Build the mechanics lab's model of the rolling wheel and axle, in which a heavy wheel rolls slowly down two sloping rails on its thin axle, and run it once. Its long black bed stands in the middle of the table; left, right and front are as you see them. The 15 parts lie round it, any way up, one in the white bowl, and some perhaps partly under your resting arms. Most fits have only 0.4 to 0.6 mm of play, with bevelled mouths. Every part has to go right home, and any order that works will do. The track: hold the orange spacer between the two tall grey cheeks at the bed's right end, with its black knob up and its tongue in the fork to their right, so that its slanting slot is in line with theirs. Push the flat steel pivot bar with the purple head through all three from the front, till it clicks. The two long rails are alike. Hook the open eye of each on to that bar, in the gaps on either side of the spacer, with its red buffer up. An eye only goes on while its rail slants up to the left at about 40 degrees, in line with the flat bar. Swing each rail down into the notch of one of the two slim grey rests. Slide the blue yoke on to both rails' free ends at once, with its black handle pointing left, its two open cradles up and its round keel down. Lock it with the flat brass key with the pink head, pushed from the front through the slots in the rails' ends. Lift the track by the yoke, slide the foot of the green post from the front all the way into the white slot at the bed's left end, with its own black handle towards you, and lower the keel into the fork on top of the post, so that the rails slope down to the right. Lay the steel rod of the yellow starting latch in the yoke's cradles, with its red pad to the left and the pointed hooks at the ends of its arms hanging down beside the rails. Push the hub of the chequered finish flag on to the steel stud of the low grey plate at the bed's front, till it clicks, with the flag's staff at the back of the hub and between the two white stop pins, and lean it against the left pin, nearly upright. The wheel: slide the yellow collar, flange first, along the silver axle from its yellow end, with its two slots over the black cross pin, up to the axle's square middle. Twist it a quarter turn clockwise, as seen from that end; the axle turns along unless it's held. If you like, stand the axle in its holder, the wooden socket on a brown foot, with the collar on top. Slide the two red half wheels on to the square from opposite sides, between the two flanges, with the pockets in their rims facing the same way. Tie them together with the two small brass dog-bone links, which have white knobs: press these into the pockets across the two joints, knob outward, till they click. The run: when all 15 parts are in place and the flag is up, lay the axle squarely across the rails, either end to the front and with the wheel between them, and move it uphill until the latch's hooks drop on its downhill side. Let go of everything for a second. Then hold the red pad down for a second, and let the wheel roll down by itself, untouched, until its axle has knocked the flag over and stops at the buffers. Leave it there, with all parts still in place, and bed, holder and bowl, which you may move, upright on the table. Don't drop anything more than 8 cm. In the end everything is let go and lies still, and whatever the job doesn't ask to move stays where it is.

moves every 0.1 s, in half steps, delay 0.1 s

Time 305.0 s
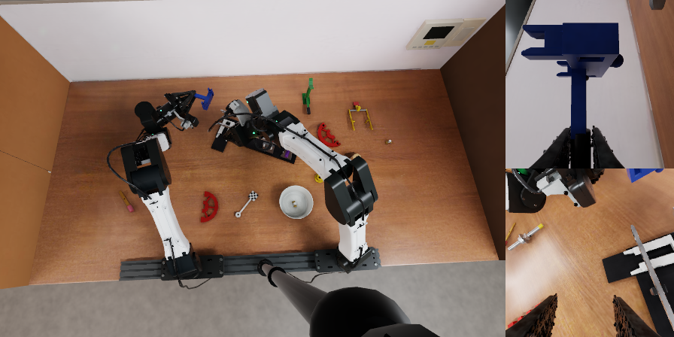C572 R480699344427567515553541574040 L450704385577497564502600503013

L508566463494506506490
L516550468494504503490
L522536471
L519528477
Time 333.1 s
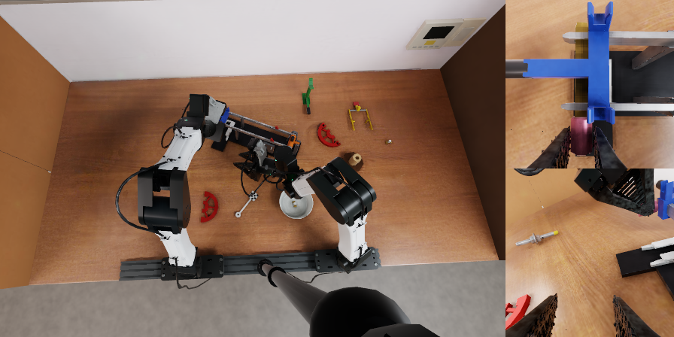C572 R487716328409526531538531587040 L468716359518587547593500464015

L500500500500500500528
L500500500500500500528
L500500497500500500521
L500504494
L498504493
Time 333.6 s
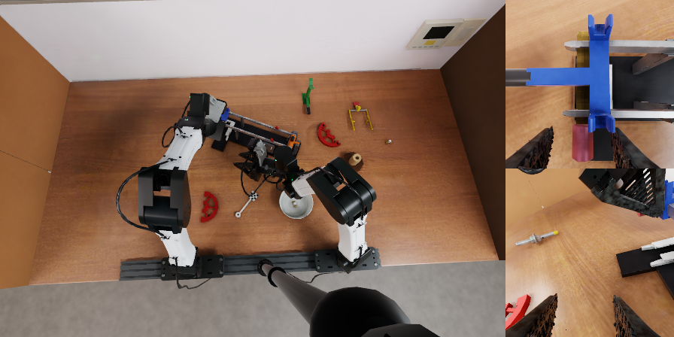C572 R487716328409526531538531587040 L469716360518586549593501465041

L497504492
L497504492
L497504492
L498504493
L498504493
L498504493
L498504493
L500504494
L501504493
L501504493
L500504494
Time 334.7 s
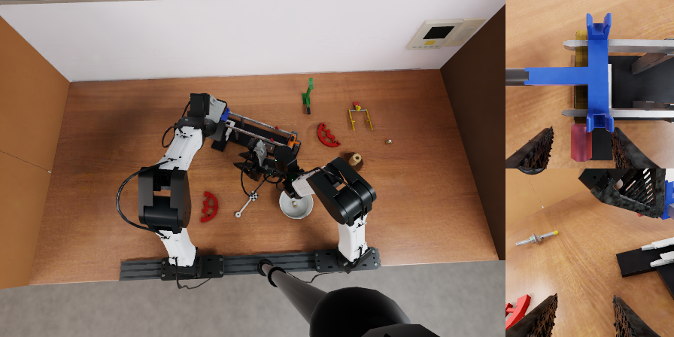C572 R487716328409526531538531587040 L469716359518586548593500464041

hold
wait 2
R503488511501504499500 L497492497
R508478521501508499500 L493488496
R512450539503512497500 L491472489
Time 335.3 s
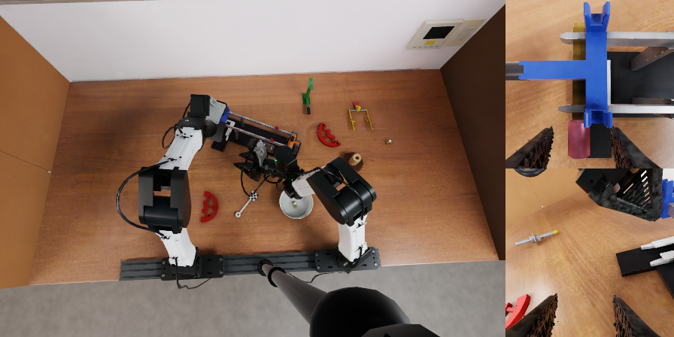C572 R487718328410530531540533585040 L469717358518587546593499464041

R514414558506516500500 L488456483
R517378569513520501500 L477432475507500498500
R523366574516522504500 L464414471510500498500
R533382573516524501500 L438404449514500494500
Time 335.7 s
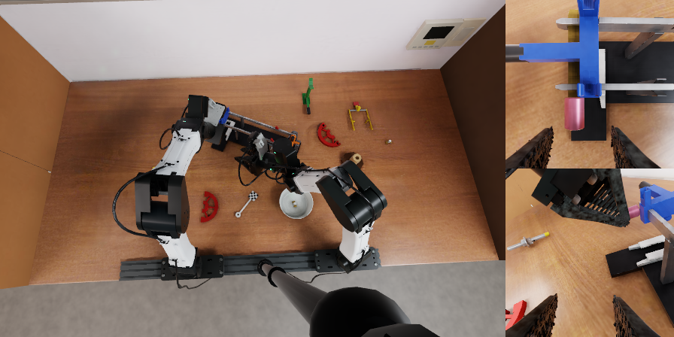C572 R489709335413533537547532582040 L467711353519588545593498464041

R539402573513526498500 L422402434517502491500
R550430581513530495500 L414404407520504491500
R557444588511534494500 L418406397524506489500
R572462601511540491500 L436416381527508489500
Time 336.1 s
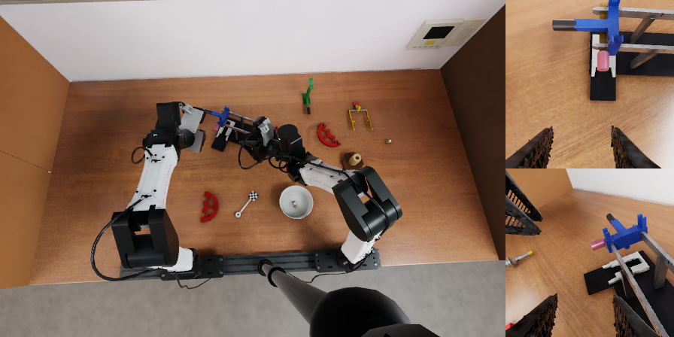C572 R495702345420536548559530575040 L452697338521583551594496467041

R584472610511544488500 L447422375531510491500
R592482612511546486500 L468438374531512494500
R598500609508546483500 L481448377534512496500
R603516603504546482500 L498466410530512498500
